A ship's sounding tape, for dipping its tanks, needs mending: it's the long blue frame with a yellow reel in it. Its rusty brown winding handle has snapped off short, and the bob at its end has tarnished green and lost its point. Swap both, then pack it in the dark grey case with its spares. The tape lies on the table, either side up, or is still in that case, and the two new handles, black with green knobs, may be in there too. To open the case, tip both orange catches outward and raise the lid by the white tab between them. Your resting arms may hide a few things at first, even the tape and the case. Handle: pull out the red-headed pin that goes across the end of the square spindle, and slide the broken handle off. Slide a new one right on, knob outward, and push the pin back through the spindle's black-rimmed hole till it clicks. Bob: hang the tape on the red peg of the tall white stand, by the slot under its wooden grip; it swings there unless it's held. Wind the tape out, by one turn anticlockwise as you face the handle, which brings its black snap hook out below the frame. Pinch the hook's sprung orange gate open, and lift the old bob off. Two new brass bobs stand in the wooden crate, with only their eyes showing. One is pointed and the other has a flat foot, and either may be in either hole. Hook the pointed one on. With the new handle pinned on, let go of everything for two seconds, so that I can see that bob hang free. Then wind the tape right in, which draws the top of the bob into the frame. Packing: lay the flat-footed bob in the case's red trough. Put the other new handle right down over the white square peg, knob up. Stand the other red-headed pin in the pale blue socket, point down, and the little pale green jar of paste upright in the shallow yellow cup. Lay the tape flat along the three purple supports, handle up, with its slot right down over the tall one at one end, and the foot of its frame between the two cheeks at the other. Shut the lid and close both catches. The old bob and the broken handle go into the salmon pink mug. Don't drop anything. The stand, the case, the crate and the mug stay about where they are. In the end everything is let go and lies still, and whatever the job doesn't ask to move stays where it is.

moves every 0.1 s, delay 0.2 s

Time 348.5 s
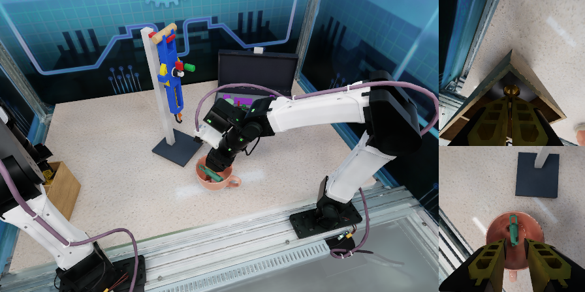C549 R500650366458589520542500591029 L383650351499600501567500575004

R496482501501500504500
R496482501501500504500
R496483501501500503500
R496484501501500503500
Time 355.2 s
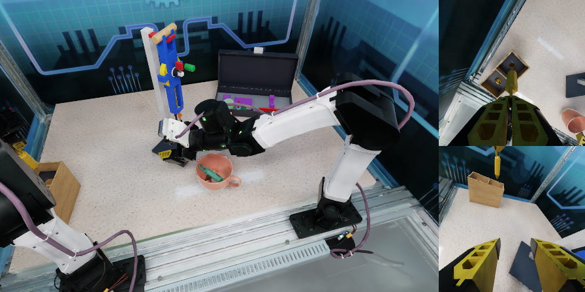C549 R464629365408535520504459591050 L388614347486597517567497574004

L533501503500498501497
L534501500501498501497
L537503499502504502497
L539505501504510502497
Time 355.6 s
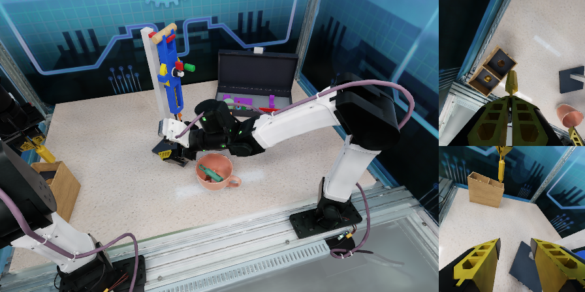C549 R464629365408535520504459591050 L398614352489598519570494571004

L540507504505516501497
L539507509508518501497
L540507513510521501497
L542507515511523500497
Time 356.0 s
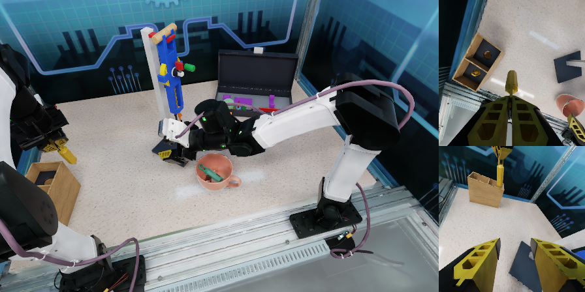C549 R464629365408535520504459591050 L410616352492597521578494562004

L543506517512524499497
L544506518512525499497
L545506518512525499497
L546505518513525498497
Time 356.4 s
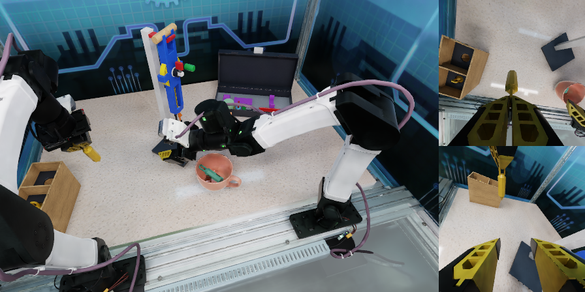C549 R464629365408535520504459591050 L423618355499596527590489541004

L531502514511517499497
L528501513511516499497
L527500513511516499497
L530502512510516499497
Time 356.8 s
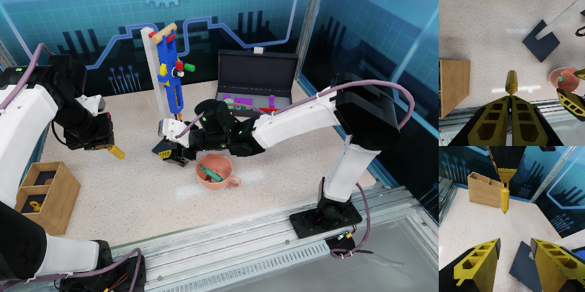C549 R464629365408535520504459591050 L435621358508594532597486520004

L523500510509512498497
L520499509509510498497
L518499509509510498497
L519500508508510498497
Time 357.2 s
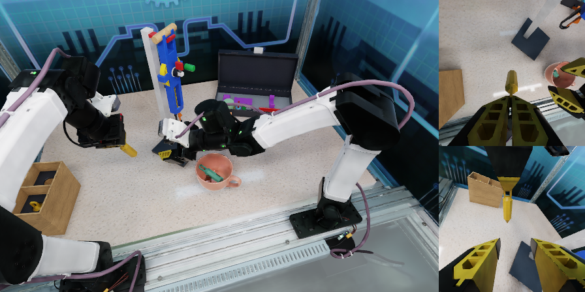C549 R464629365408535520504459591050 L441622360512593534599484506004

L518499507508509498497
L514498507507507498497
L514499506507507498497
L514499506507507498497
